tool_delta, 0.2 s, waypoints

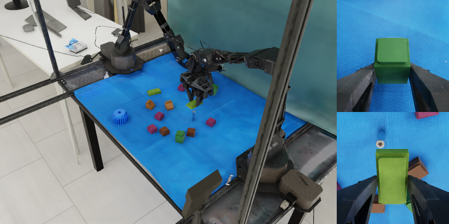R 107 770 987, 1 100 -1, 61 -1 -79, 31. L 203 850 1188, 68 54 -49, -50 -14 -85, 31. Camera 891, 0 64 77, 100 0 0

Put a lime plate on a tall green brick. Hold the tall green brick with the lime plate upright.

R538498484501500515485 L513494515499510508485
